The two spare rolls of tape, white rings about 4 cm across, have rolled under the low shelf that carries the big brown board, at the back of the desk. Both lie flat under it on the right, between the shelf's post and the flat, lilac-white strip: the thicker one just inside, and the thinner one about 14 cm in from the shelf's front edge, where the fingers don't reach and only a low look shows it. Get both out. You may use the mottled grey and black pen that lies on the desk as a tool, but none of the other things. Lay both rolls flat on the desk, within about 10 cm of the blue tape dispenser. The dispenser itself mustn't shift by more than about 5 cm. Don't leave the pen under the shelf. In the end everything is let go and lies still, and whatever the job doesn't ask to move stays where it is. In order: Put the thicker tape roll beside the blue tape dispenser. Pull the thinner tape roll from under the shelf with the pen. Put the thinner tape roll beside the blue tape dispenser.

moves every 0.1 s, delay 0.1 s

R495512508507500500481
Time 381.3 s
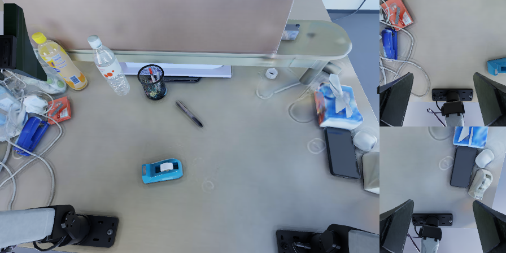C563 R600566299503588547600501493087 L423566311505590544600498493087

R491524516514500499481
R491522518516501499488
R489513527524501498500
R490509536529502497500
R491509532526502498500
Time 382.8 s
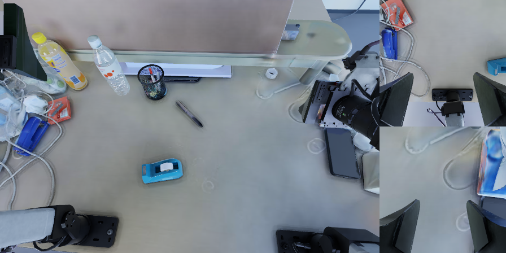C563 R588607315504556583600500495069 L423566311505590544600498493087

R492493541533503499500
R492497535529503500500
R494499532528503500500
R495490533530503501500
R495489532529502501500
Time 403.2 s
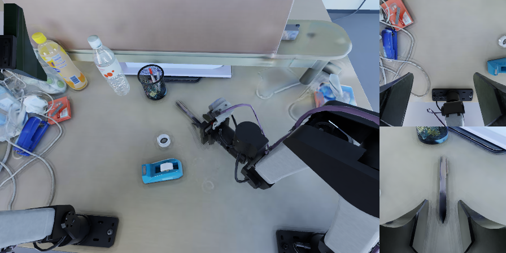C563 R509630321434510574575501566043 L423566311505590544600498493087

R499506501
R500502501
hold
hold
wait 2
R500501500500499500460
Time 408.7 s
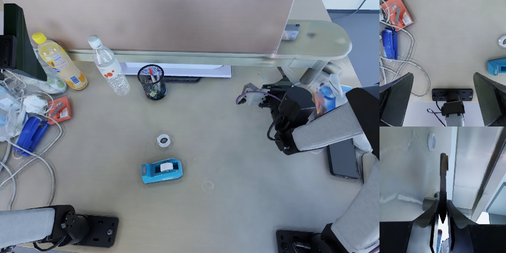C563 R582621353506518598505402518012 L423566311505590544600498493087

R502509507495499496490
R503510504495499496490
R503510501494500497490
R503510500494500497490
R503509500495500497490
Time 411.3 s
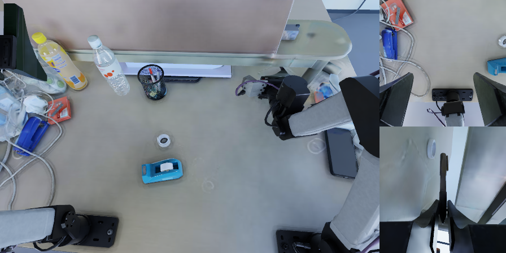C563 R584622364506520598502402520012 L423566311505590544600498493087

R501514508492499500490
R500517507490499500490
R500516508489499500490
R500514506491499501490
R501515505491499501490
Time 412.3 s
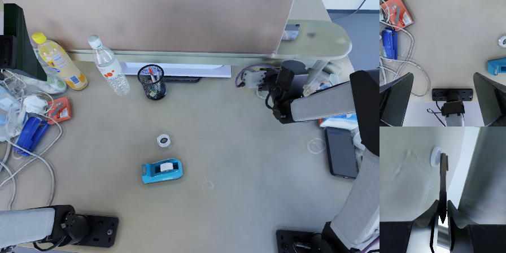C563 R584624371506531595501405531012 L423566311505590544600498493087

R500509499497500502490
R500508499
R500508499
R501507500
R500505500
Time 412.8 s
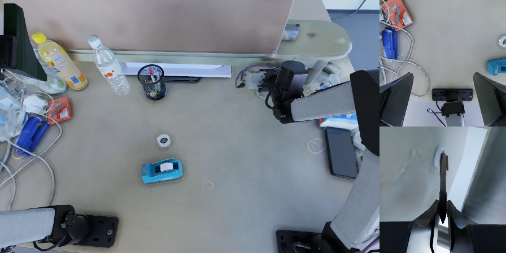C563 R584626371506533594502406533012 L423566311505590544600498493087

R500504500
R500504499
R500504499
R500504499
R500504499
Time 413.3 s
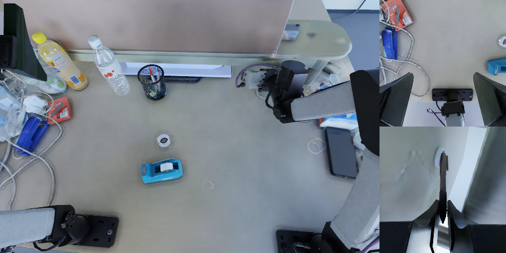C563 R584626371505533594503406533012 L423566311505590544600498493087

R500504499
R500504499
R500503499
R500503499
R500503499
R500503499
R500501492497500500490
R499500485495500500490
R498497475491500500490
R498495465488500500490
R497494456486500501490
R496493453486500501490
R496495450489500500490
R494497448491500500490
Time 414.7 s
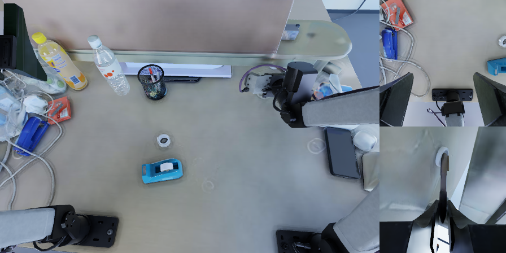C563 R585624360506543590505410543012 L423566311505590544600498493087

R492498446494500499490
R493500445495500499490
R495500459496500499490
R497500460497501499490
R498499457
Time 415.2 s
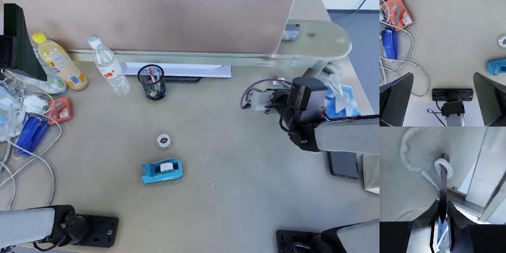C563 R583623344503548588505412548012 L423566311505590544600498493087

R498499462
R498499463
R499499466
R499499462
R500499471
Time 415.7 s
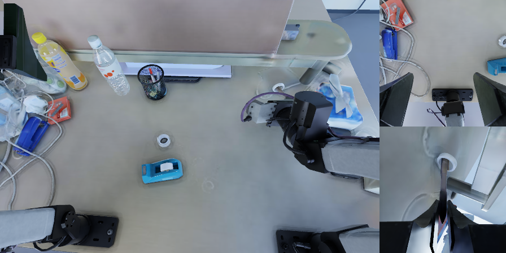C563 R581623332503548587505413548012 L423566311505590544600498493087

R501499475
R502499477
R501500476
R501500477
R501500479
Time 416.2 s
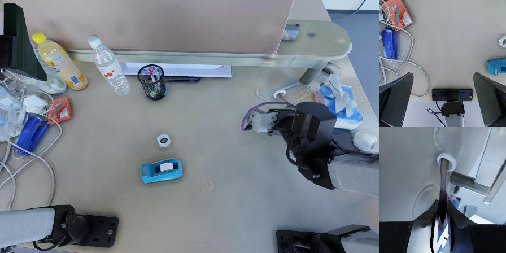C563 R581623325503548587505413548012 L423566311505590544600498493087

R502500480
R502499480
R502500481
R502500483
R502499486
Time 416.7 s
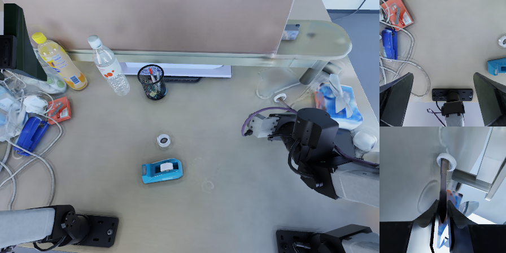C563 R580623322503549587505413548012 L423566311505590544600498493087

R503499488
R503500489
R503500490
R503500490
R503500490
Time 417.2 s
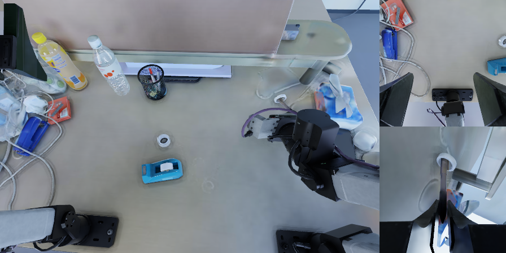C563 R580623321503549587505413548012 L423566311505590544600498493087

R502500491
R502500495
R501500497
hold
hold
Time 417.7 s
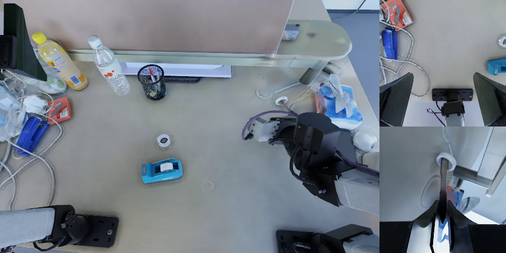C563 R581623319505549587505413549012 L423566311505590544600498493087

hold
hold
R500495501
R500490501
R500492505
R499493510
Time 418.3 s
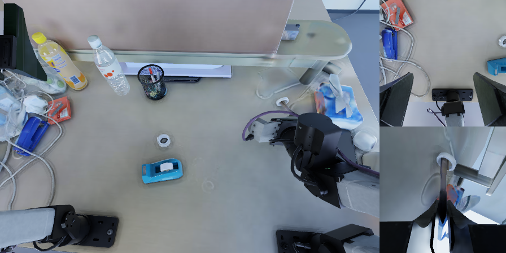C563 R581622317505550586504413550011 L423566311505590544600498493087

R498494513
R497495516
R496495518
R496495518
R496495515
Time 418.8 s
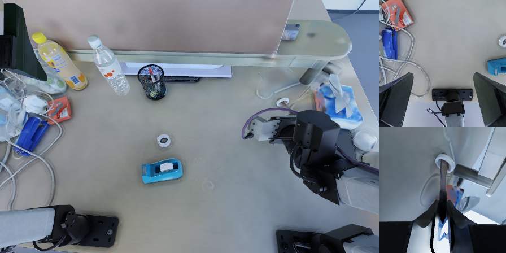C563 R581622319506551586504414551011 L423566311505590544600498493087

R496496513
R496496511
R496495511
R496495511
R496495511
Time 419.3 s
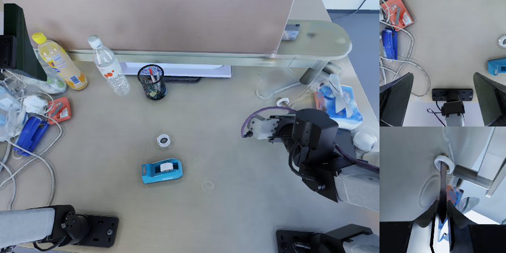C563 R581622320506551586504414551011 L423566311505590544600498493087

R497495510
R498495507
R498495505
R498496504
R498496504
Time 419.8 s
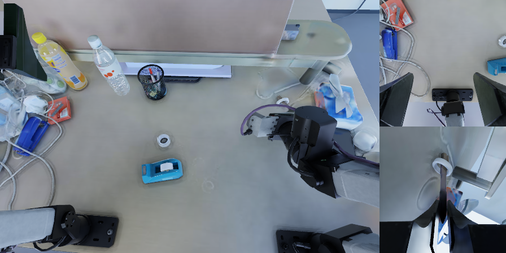C563 R581622321506551586504414550011 L423566311505590544600498493087

R498496503
R498496503
R499496502
R499496502
R500496502
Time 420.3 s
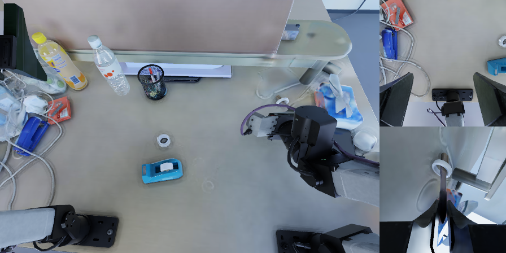C563 R580622322505550586504414550011 L423566311505590544600498493087

R500496502
R500496501
R500496501
R500497501
R500497501
R500497501
R500498501
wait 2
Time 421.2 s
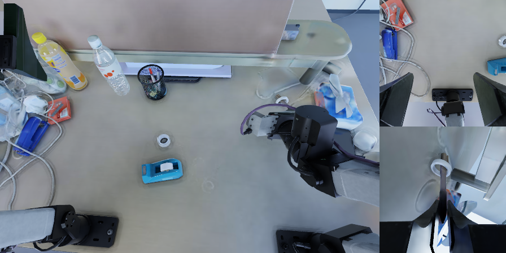C563 R580622322505550587504413549011 L423566311505590544600498493087

hold
hold
hold
R500502499501500500490
R500505499503500500490
R500508498505500499490
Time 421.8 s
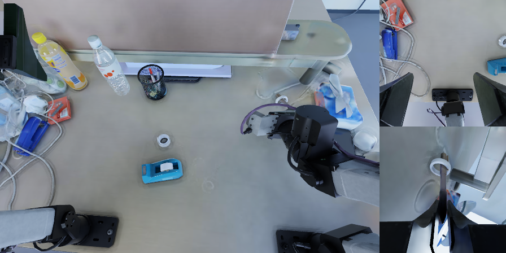C563 R580621323504548588505412548011 L423566311505590544600498493087

R502513495505500499490
R504516492505501498490
R504513493507501498490
R504508492507501498490
R504506488506501498490
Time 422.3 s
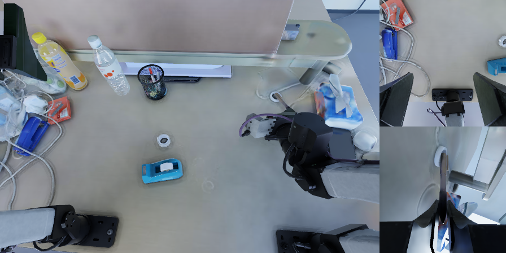C563 R580624323504541591504409541011 L423566311505590544600498493087

R504500480504502498490
R504497475
R505494471
R507491469
R508494469498502499490
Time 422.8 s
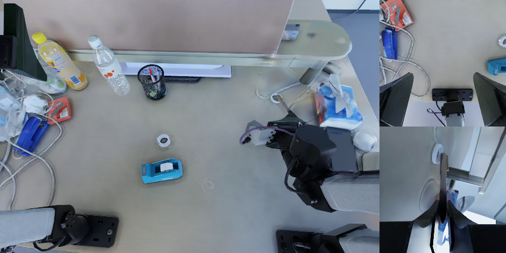C563 R579622318503534594504406534011 L423566311505590544600498493087

R508504470494502498490
R508513472492502497490
R507520476490502497490
R507522477490502497490
R508519479491503497490
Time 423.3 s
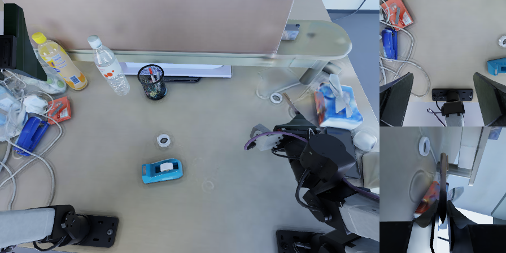C563 R580615313503531595504405530011 L423566311505590544600498493087

R507516478492503498490
R507516478493503498490
R508517478493503498490
R508519480492503498490
R508519483492503499490
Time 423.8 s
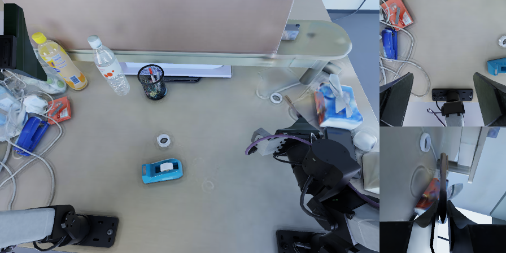C563 R580614309503531595503405531011 L423566311505590544600498493087

R507519485492502499490
R507520486493502499490
R506520487493502499490
R506519488493502499490
R506518489494502499490
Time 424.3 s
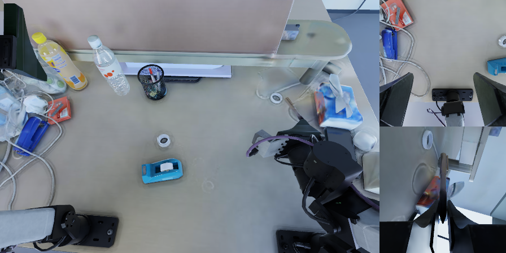C563 R580615308503532595503405532012 L423566311505590544600498493087

R505515490495502499490
R504510494497502499490
R502503497
hold
hold
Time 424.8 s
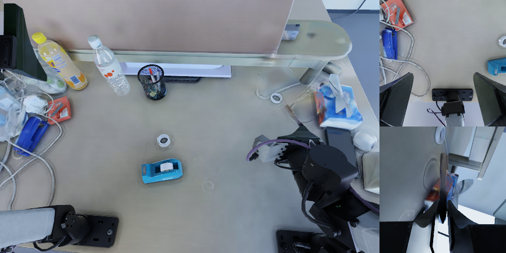C563 R582619305506537593503407537012 L423566311505590544600498493087

hold
hold
R495499502501502508490
R490499504502504516490
R486498506504506522490
